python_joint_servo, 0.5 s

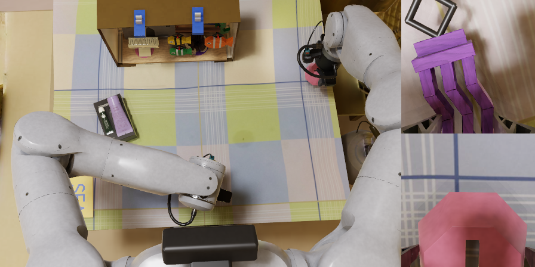R joints -3 -59 -54 -47 45 2 51, 490 -340 42, 0 0 -100, 100 -3 0, 65. L joints 26 -67 23 -119 -141 3 76, 164 4 45, 0 1 -100, -32 -95 0, 30. Camera 91 11 1116, 22 -1 -98, -5 -100 0
right.servo_j([-0.055, -1.025, -0.949, -0.826, 0.790, 0.035, 0.885])
right.gripper.move(0.065)
left.servo_j([0.448, -1.162, 0.406, -2.084, -2.467, 0.053, 1.318])
left.gripper.move(0.030)

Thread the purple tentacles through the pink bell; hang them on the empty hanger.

right.servo_j([-0.016, -1.010, -0.953, -0.876, 0.786, 0.060, 0.883])
right.gripper.move(0.057)
left.servo_j([0.443, -1.167, 0.411, -2.088, -2.448, 0.046, 1.324])
left.gripper.move(0.000)
